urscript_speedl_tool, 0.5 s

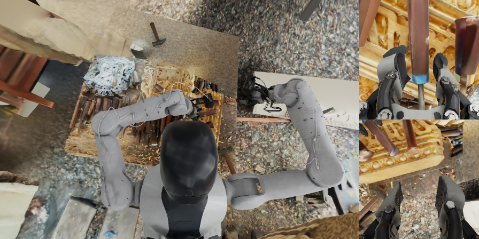R 308 899 468, -65 71 29, 40 0 91, 49. L 101 1012 416, 49 87 11, 23 -1 -97, 36. Camera 1240, 0 93 36, 100 0 0

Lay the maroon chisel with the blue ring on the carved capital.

speedl(in_tool([0.000, 0.000, 0.000, 0.00, 0.00, 0.00]), a=5) # right
rq_move(148) # right
speedl(in_tool([0.019, 0.001, -0.068, 0.00, 0.00, 0.00]), a=5) # left
rq_move(156) # left
